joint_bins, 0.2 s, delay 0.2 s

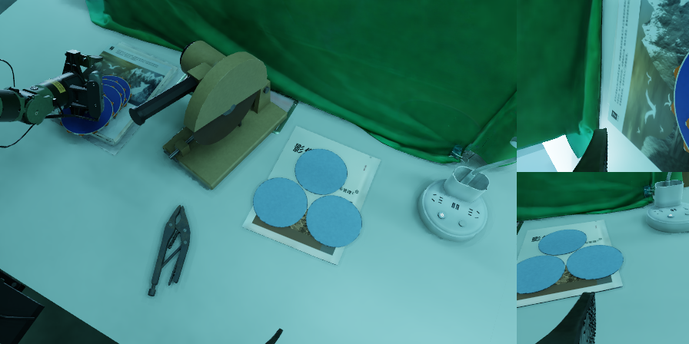R joints -2 1 1 -5 16 9, 182 -306 171, 97 -6 -23, -8 -99 -7, 100. L joints 7 107 -53 0 -20 90, 485 376 88, 85 13 -52, -51 -11 -86, 77. Camera 106 -265 829, 41 23 -88, 50 -87 1

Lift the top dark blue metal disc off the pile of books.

128 128 128 128 128 128 255 128 117 135 125 133 130 178
